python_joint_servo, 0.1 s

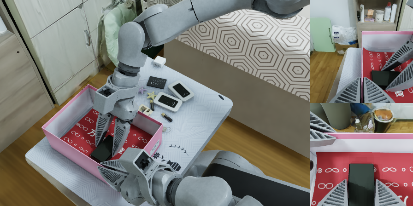R joints 15 7 -128 -38 72 -13 48, 559 178 49, -3 51 -86, 100 7 0, 50. L joints 100 11 -1 -144 -23 54 21, 497 249 101, 85 6 -52, 7 -100 0, 4. Camera 191 442 787, 37 -50 -78, -80 -60 0
right.servo_j([0.263, 0.117, -2.238, -0.662, 1.264, -0.227, 0.844])
right.gripper.move(0.050)
left.servo_j([1.748, 0.190, -0.016, -2.522, -0.395, 0.943, 0.364])
left.gripper.move(0.004)

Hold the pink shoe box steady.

right.servo_j([0.261, 0.118, -2.238, -0.658, 1.262, -0.227, 0.846])
right.gripper.move(0.014)
left.gripper.move(0.000)
